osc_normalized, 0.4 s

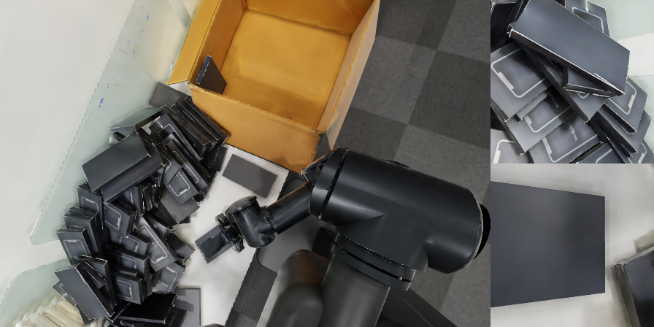R 248 48 8, 28 45 -85, 85 -53 0, 106. L 354 324 283, 77 -22 -59, -29 -96 -1, 107. Camera 107 -203 851, 21 -3 -98, -91 -38 -18

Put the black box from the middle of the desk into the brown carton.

[0.008, 0.018, -0.025, 0.001, 0.006, 0.001, -0.81, 0.000, 0.000, 0.000, 0.000, 0.000, 0.000, -1.00]
